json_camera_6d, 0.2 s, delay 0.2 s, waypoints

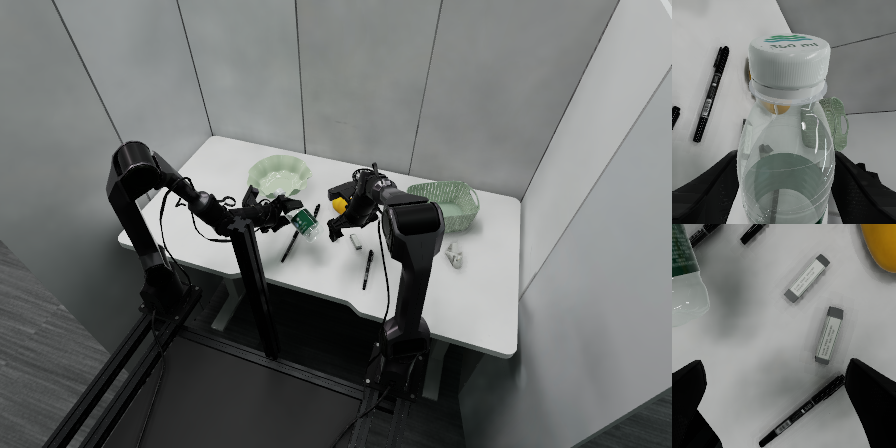R 31 17 1113, -25 50 83, 81 -36 46, 94. L -120 -36 1130, 74 -13 66, 47 -60 -65, 59. Camera 945, 0 -68 -74
{"right": {"position": [0.031, 0.017, 1.113], "rotation": [-0.528, -0.789, 0.313, 0.812, -0.362, 0.458], "gripper": 0.094}, "left": {"position": [-0.120, -0.036, 1.130], "rotation": [-0.480, -0.788, 0.385, 0.468, -0.602, -0.647], "gripper": 0.059}}

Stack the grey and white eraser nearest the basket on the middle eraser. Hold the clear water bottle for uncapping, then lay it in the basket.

{"right": {"position": [-0.029, 0.025, 1.092], "rotation": [-0.632, -0.757, 0.166, 0.687, -0.449, 0.571], "gripper": 0.095}, "left": {"position": [-0.114, -0.047, 1.121], "rotation": [-0.491, -0.789, 0.369, 0.436, -0.590, -0.680], "gripper": 0.045}}
